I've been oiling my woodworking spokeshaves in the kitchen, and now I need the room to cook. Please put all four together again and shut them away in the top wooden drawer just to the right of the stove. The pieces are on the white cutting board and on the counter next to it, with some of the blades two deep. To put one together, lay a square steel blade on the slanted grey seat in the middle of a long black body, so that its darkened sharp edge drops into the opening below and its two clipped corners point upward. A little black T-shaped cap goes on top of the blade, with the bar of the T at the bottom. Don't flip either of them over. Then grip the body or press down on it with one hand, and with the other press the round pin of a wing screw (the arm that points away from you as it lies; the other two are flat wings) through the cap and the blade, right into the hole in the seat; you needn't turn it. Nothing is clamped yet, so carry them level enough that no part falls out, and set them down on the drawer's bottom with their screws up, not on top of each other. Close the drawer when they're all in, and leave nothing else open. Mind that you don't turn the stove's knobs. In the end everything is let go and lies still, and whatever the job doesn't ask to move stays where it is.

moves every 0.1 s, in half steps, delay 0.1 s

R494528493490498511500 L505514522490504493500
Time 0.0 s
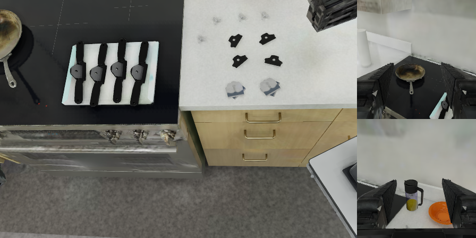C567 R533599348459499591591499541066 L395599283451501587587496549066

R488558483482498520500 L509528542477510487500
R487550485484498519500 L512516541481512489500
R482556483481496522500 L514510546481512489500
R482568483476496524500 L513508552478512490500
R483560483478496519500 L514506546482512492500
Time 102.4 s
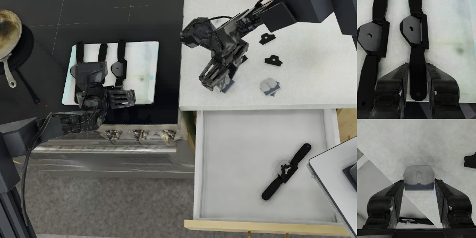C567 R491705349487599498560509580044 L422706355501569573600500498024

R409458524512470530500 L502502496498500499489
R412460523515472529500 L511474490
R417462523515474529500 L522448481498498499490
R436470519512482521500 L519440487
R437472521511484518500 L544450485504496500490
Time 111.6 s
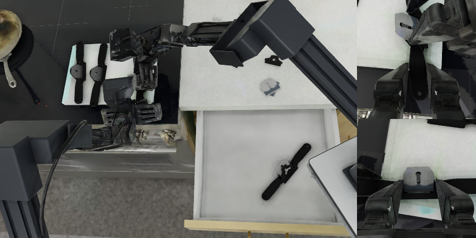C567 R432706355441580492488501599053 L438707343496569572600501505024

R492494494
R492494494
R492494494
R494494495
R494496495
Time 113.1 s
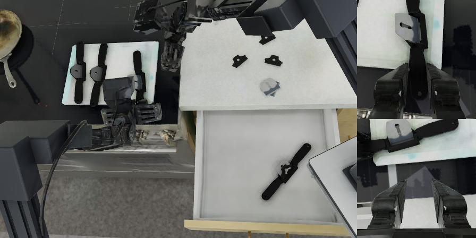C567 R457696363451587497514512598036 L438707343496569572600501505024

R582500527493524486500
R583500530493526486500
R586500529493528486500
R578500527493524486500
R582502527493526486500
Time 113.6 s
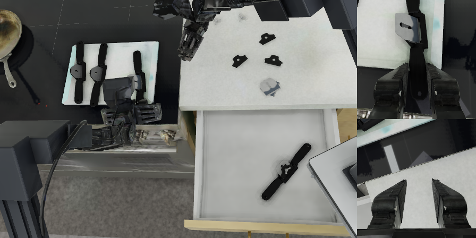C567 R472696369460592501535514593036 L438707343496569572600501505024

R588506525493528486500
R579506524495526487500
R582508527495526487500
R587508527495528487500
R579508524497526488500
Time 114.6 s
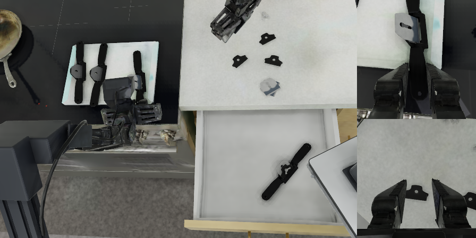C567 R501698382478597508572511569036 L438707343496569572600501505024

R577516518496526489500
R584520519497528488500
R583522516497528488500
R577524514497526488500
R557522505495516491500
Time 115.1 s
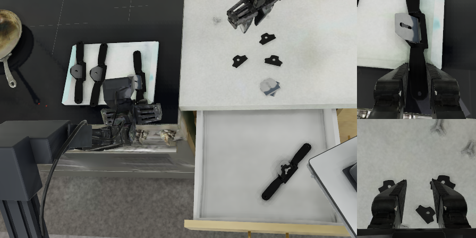C567 R515699388487598512585505552036 L438707343496569572600501505024

R542534500496508494500
R532542497495506496500
R531546499495508496500
R530540501497508497500
R527534504499506497500
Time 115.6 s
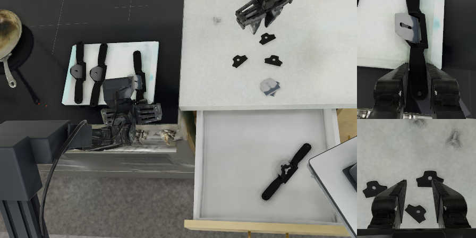C567 R520704389490599511588504547036 L438707343496569572600501505024

R524530505499506497500
R522528504499506497500
R523528502499506497500
R523528502
R520524500
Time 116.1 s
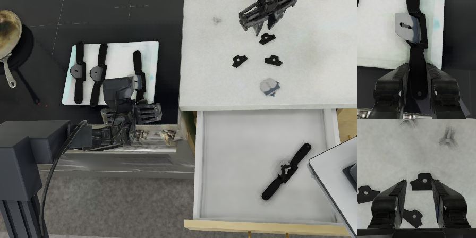C567 R522707390491599511589503545036 L438707343496569572600501505024

R517518501
R515514500
R516514499
R514514498
R516514499
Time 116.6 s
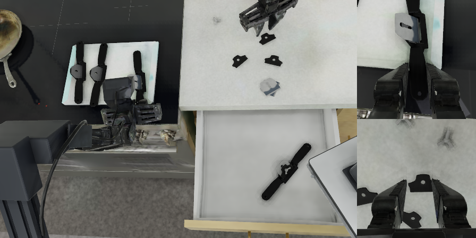C567 R523708390491599512590503544036 L438707343496569572600501505024

R512510499
R507504499
R503504499
hold
hold
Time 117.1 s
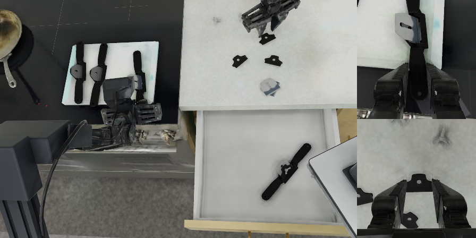C567 R524710390491599511590503543036 L438707343496569572600501505024

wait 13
R499506502501498498500
R494512504499496497500
R494510504
R495504502
R495508502
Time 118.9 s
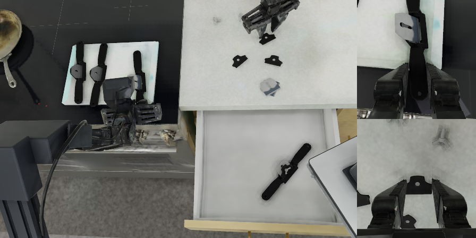C567 R525711390493599510590502545036 L438707343496569572600501505024

R496516500
R496512500
R495504502
R496504500502500501480
R496504500500500500480
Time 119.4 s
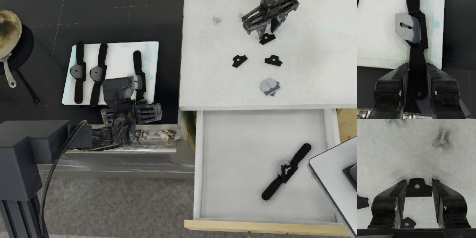C567 R524713391492599511590502545028 L438707343496569572600501505024

R497504497500498500488
R498506495498498499494
R497504497500500500494
R497504497500500500494
R499504497500500500504
R499504497
R499480497
R500454496
R499454497
R497464503
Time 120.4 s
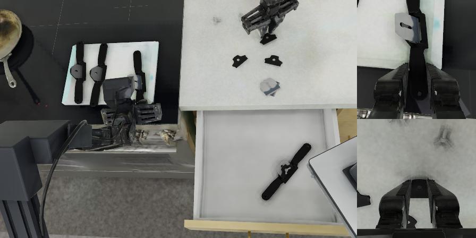C567 R524710390493599510589502545023 L438707343496569572600501505024

R497478503
R497480501
R497480503
R497482501
R497486503
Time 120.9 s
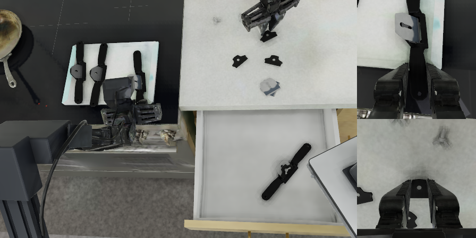C567 R524708390492599511589502545023 L438707343496569572600501505024

R498492499
R498496499
hold
hold
hold
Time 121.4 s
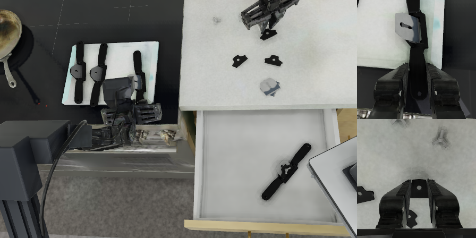C567 R524707390492599511589502545023 L438707343496569572600501505024

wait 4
R472492489499486506500
R445482481500474513500
R447482482500478513500
R441482479501478516500
R438480478501472518500
R450484484500480513500
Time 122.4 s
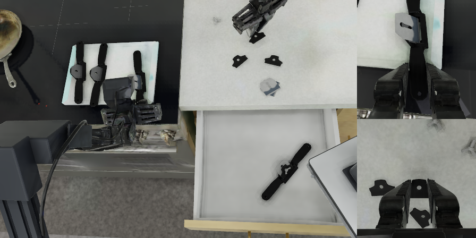C567 R513703386481598509578510561023 L438707343496569572600501505024

R443482480502478514500
R434482476502474519500
R448486483502480514500
R445484481504480515500
R438482478507474519500
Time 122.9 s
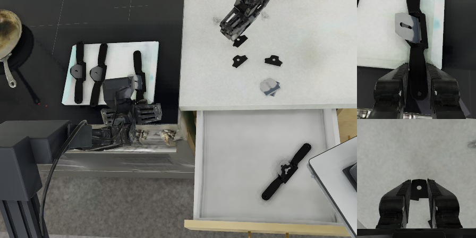C567 R501700381469595506565516574023 L438707343496569572600501505024

R448486483504480515500
R443486480506480516500
R436486477507474519500
R447488482506480516500
R442488478506480516500
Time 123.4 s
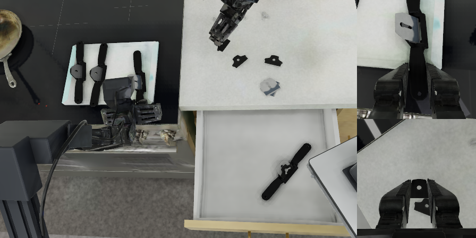C567 R488697376457590504547519586023 L438707343496569572600501505024

R436488477509476518500
R448490480507482514500
R440492477508480517500
R434492476511476518500
R448494480508482515500
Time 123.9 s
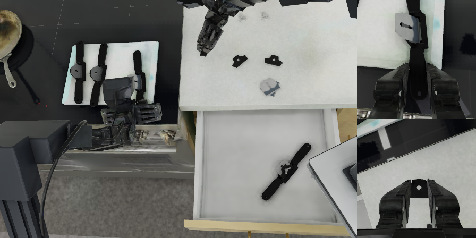C567 R476694372446584502528516595023 L438707343496569572600501505024

R441500475508482515500
R433502473511478518500
R446506479507484514500
R440510477508484515500
R431508477514480517500
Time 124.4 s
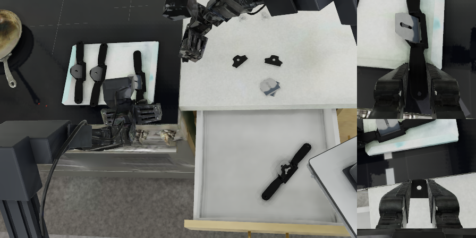C567 R464692366437578500512509599023 L438707343496569572600501505024

R440508483511484514500
R435508479511484514500
R429508478516482518500
R439510480513484515500
R435510479513486515500
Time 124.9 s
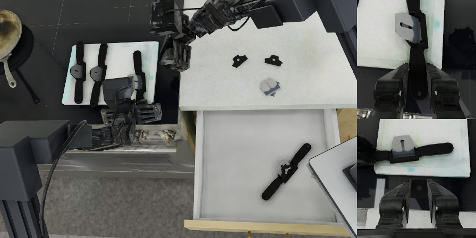C567 R451692361429570499496497600023 L438707343496569572600501505024

R434510480515484516500
R439512480513486515500
R449518481508492510500
R461526484505496509500
R468528487504496506500
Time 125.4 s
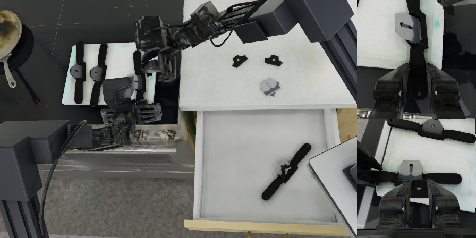C567 R440693357423564499487486598023 L438707343496569572600501505024

R473528492
R477524494500498504500
R481520493
R484520492501498503500
R481518493
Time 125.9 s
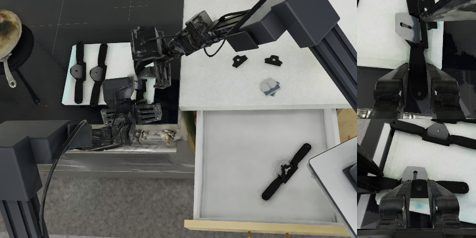C567 R436697355422563499486484598023 L438707343496569572600501505024

R482520492501498503500
R485518493
R488514497
R491510500
R495510502
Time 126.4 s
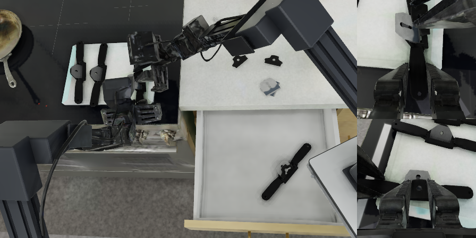C567 R434698354422562499485483597023 L438707343496569572600501505024

R496510500
R496508500
R496506500
R496504498
hold
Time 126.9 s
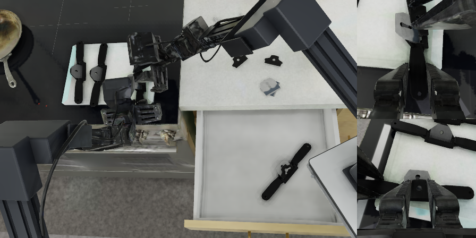C567 R434699355421562499485483597023 L438707343496569572600501505024

hold
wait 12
R494502499
R485504500
R478504499502502501500
R477504498
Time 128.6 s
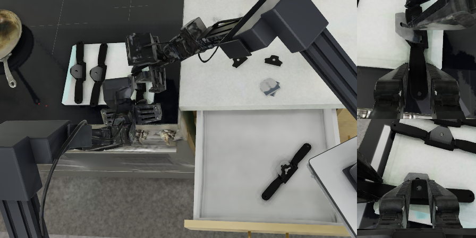C567 R431700354421561499485482597023 L438707343496569572600501505024

R487508500
R496510500
R504514502
R505512504
R505508504
